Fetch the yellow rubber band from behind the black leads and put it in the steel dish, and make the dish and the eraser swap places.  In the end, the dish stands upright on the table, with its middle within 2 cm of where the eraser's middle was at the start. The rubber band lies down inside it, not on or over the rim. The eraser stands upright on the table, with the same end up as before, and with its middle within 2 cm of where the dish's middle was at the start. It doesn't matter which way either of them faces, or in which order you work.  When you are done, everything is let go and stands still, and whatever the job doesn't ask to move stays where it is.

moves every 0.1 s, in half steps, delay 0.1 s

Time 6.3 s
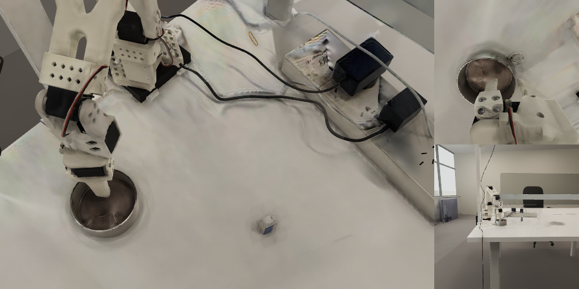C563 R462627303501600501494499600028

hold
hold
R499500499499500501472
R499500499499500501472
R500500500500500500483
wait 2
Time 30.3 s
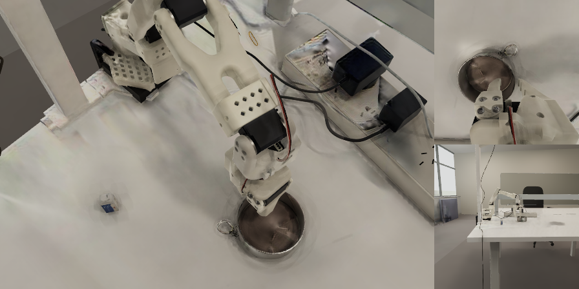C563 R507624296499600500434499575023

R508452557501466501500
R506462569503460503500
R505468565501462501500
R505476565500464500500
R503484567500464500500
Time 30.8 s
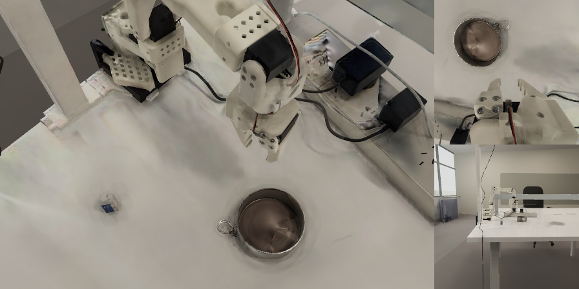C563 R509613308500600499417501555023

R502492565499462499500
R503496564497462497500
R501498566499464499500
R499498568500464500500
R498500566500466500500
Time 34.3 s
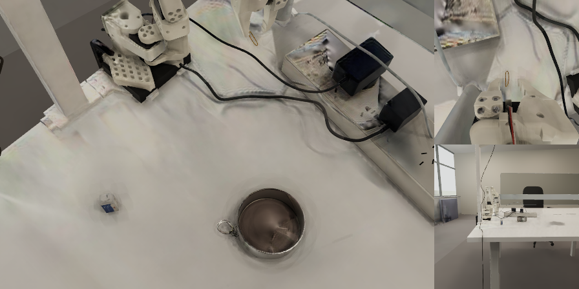C563 R510626362495600495409494458023

R491518506
R493516504499498501500
R493516501
R494516500
R493516498
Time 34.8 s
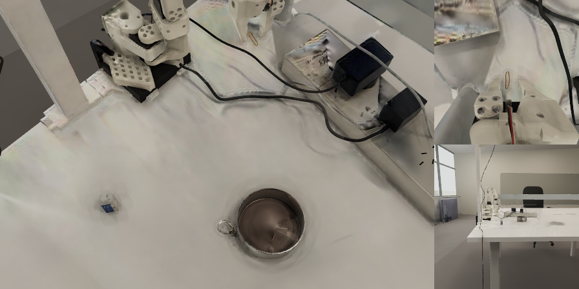C563 R509630363496600494410494458023

R493512498
R492510497
R490510498
R490510498
R492510497
R492510497
R490510498
R490510498
R492510497
R492510497499500504479
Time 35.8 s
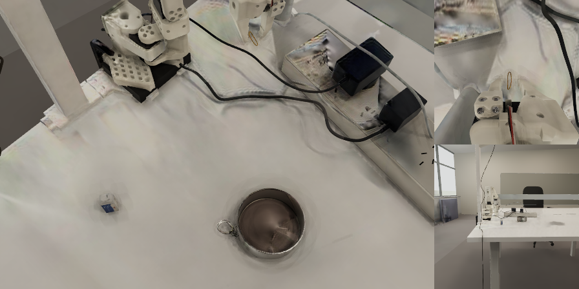C563 R510630364497600495409496458021

R490510498499500504479
R485508496496500507488
R489506497497500506500
R489506497497500506500
R489506497497500506500
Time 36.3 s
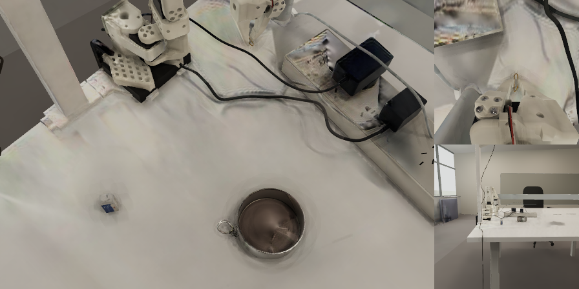C563 R510631364498600496409497458004

R494486500499498504497
R499468501499498501497
R503446503
R506432503
R503460500501500499497
R501492499
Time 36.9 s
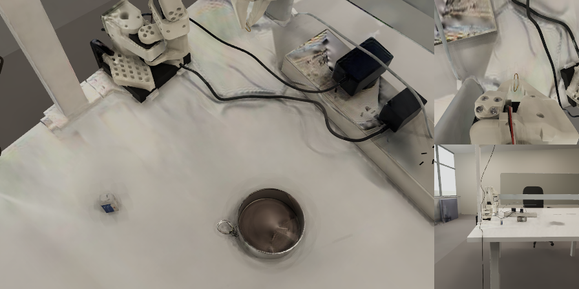C563 R509622364494600494409491458004

hold
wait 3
R499460484506504489497
R499420470510506476497
R503436449507518479497
R508468436503526489497
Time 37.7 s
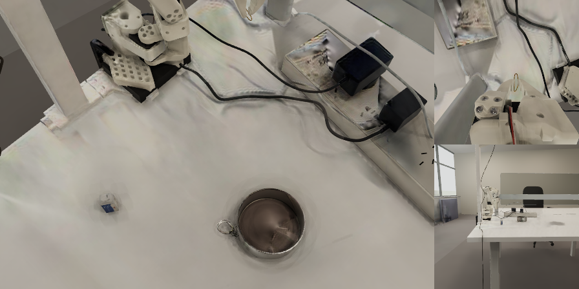C563 R509612359503600498408502462004

R505486451500520494497
R506494452500520497497
R508502436499528501497
R506502446499524501497
R506502446499522501497
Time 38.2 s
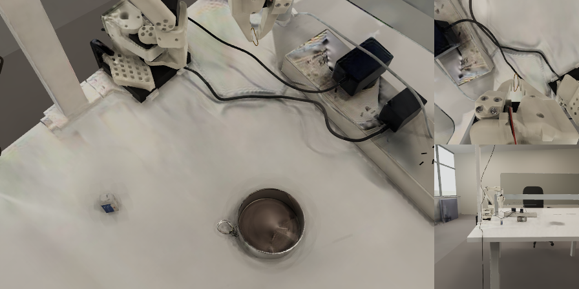C563 R510609345506600497402506482004

R508502436499526501497
R508502448500524500497
R506502446500522500497
R508502434500526500497
R506500446500524500497
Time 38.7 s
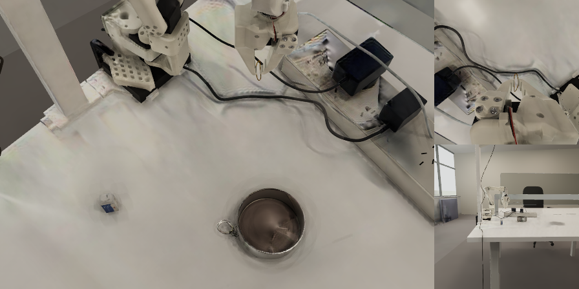C563 R512610331503600496400503503004

R505500445501524501497
R504502432503528503497
R501502449501522501497
R501504452501522501497
R501508438503528503497
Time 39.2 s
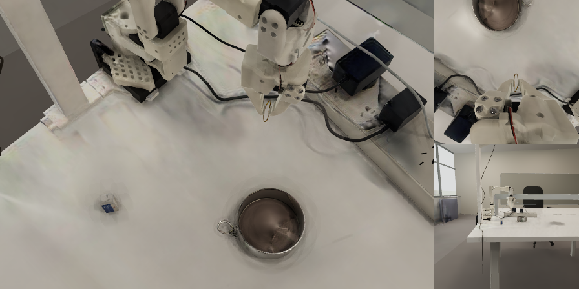C563 R513610316503600496403504524004

R501508446501526501497
R501516449500524500497
R502526442501526501497
R501526446501526501497
R501530449500524500497
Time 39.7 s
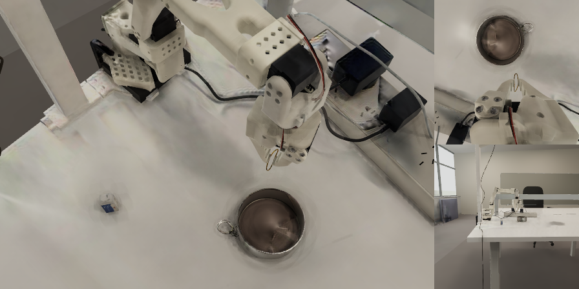C563 R514615302501600497410503543004

R499538450500524500497
R498538455503520500497
R499526467500514500497
R499526484500510500497
R499528496
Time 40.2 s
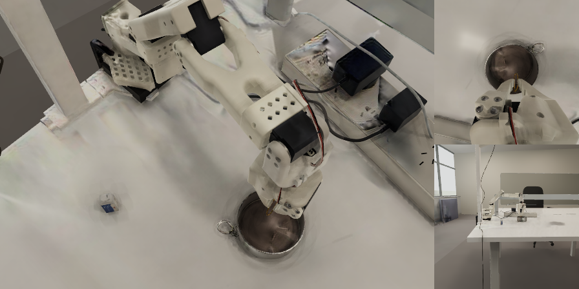C563 R515623292501600497417502556004

R499528499503502503497
R496524501
R497520500
R499516499
R499516499
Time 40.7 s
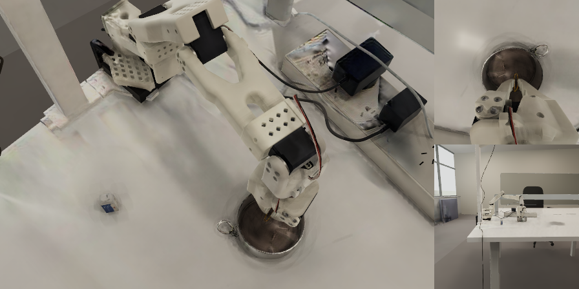C563 R515628292500600499418501557004

R497512500
R501504501500500500497
R504498501500498500497
R504498499
hold
